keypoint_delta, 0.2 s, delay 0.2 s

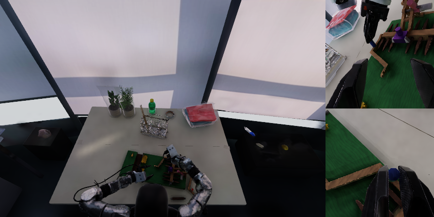R 67 995 495, -41 69 59, 83 2 56, 12. L -44 947 369, 85 26 46, 30 48 -82, 50. Camera 1073, 2 73 69, 100 -3 0

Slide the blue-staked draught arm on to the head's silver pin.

R499500497510500506491500493 L500500500501502496499498504
